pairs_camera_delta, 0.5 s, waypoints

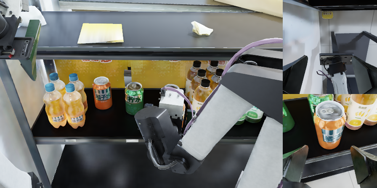R 88 87 712, 26 -42 87, 97 13 -22, 83. L -274 -44 506, 2 47 88, 100 1 -3, 87. Camera 566, 0 -81 -58

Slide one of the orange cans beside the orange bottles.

R: position x=+10 y=-9 z=+42 rotation rx=+0.2 ry=-0.2 rz=+0.4 grip=+1 | L: position x=+0 y=+0 z=+0
